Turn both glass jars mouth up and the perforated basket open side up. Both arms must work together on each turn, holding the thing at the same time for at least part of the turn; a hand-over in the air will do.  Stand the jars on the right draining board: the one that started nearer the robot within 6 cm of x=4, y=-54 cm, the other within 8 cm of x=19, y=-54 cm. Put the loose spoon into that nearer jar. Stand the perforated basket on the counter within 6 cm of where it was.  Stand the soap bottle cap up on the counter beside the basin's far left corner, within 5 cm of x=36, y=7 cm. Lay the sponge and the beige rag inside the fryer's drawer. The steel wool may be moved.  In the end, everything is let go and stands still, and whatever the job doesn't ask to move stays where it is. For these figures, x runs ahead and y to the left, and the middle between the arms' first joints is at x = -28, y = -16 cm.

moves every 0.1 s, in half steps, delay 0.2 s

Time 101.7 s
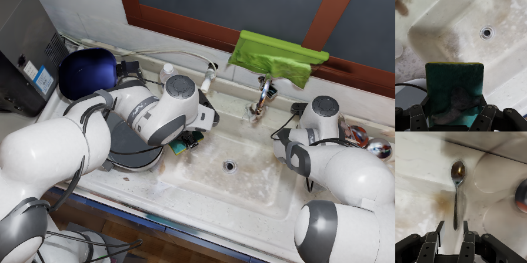C568 R596784353511599503599489489032e571645260 L490756348497600503554504416070e420629272

R499496496 L379466507499486504490
R499496496 L379482507501486502490
R499496496 L381496506501486502490
R499496496 L388512507500488500490
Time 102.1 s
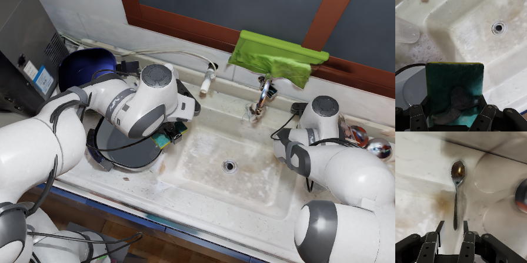C568 R596784353511599503599489489032e571645260 L476751352497600502561504421070e413628268

R499496496 L395522511501488498490
R499498496 L404536512503488497490
R499500496 L410544513505488496490
R498500494 L420556510503490497490
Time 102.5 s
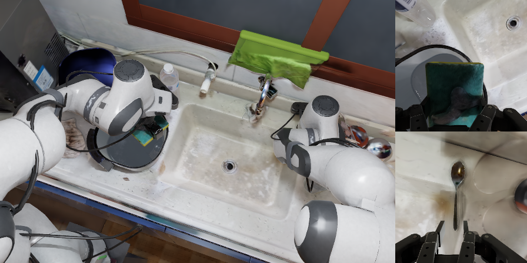C568 R596784353511599503599489489032e571645260 L461754356499600501568502427070e409628266

R498500494 L428566510503492497490
R498500494 L444578507
R499500496 L456588506500496500490
L473596501
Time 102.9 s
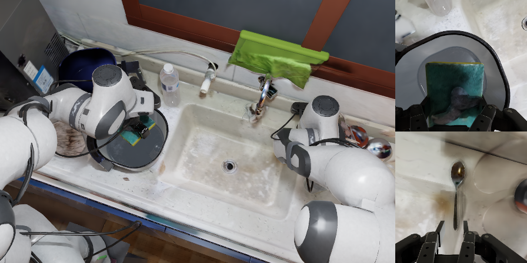C568 R596784353511599503599489489032e571645260 L450762358501600503573501432070e408628268

L483600499
L491600498
L495592497
L497574497
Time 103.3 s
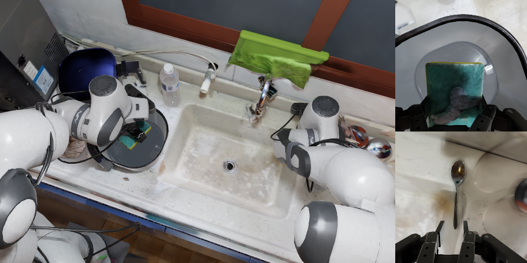C568 R596784353511599503599489489032e571645259 L446775359502600504575501434070e414629277

L501562496
L503550497
L508540498
L508534498
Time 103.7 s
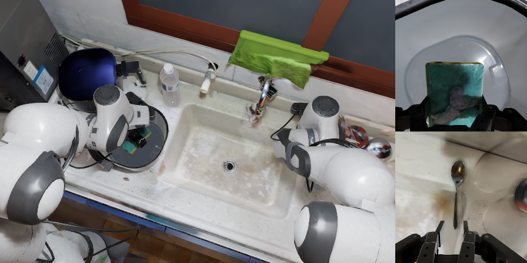C568 R596784353511599503599489489032e571645259 L444787359501600504575501434070e422632285

L508524500
L506520500
L506518500
L504518501
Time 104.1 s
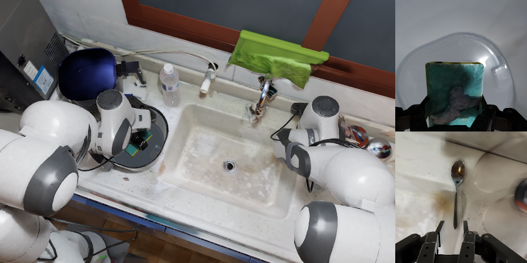C568 R596784353511599503599489489032e571645259 L445792359501600504575502434070e426634289

L504520499
L504520499
L506514498
L506508500
